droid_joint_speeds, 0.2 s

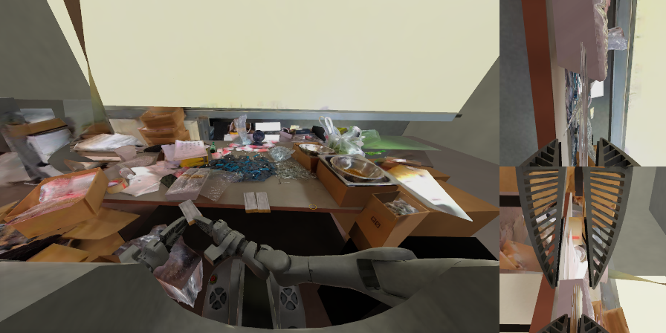R joints -55 -26 -91 -88 -50 -16 -25, 184 262 41, 52 85 0, 0 0 100, 6. L joints 124 17 -24 -95 -100 39 -32, 168 317 39, 94 -34 0, 1 0 100, 26. Base. Camera -237 23 564, 86 0 -51, 0 -100 0

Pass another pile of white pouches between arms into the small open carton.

[0.00, 0.00, 0.00, 0.00, 0.00, 0.00, 0.00, 0.98, -0.29, -0.03, 0.14, 0.04, 0.00, -0.07, 0.25, 0.78, 0.000, 0.000, 0.00]
